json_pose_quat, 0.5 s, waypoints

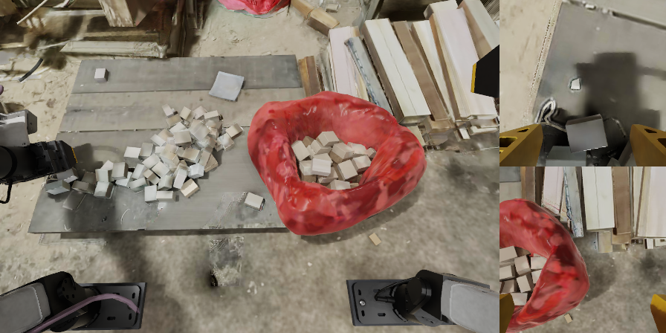R 276 -352 307, 49 1 -87, 1 -100 -1, 94. L 280 424 62, 42 14 -90, 31 -95 0, 60. Camera 52 0 548, 40 -1 -91, -1 -100 1
{"right": {"position": [0.276, -0.352, 0.307], "rotation": [0.007, -0.968, -0.002, -0.252], "gripper": 0.094}, "left": {"position": [0.280, 0.424, 0.062], "rotation": [0.036, -0.962, -0.152, -0.225], "gripper": 0.060}}

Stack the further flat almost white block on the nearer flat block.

{"right": {"position": [0.276, -0.352, 0.308]}, "left": {"position": [0.278, 0.423, 0.061], "rotation": [0.038, -0.961, -0.146, -0.230]}}
